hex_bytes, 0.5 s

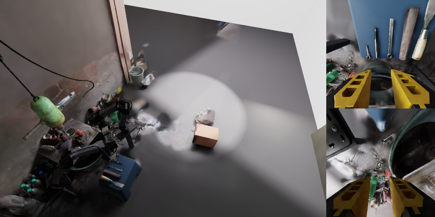R -553 1341 817, 1 100 0, -90 1 -43, 35. L -473 1382 552, -1 100 0, -34 -1 -94, 36. Camera 1418, 0 78 63, 100 0 0

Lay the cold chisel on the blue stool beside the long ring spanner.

done
